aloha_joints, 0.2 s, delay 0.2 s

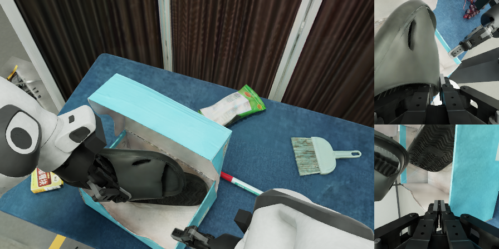R joints 38 1 -3 -161 119 131 -117, 271 84 117, 6 85 -52, -3 -52 -85, 2. L joints 10 -41 9 -173 -35 121 32, 277 217 211, 8 -58 -81, -64 -65 41, 8. Camera 109 -9 859, 48 23 -84, 43 -90 0
[0.170, -0.707, 0.163, -3.014, -0.613, 2.116, 0.554, 0.10, 0.665, 0.025, -0.054, -2.815, 2.071, 2.287, -2.045, 0.02]

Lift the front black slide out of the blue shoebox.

[0.311, -0.725, 0.259, -2.868, -0.472, 1.744, 0.430, 0.00, 0.671, -0.113, -0.049, -2.850, 1.993, 2.352, -1.920, 0.00]
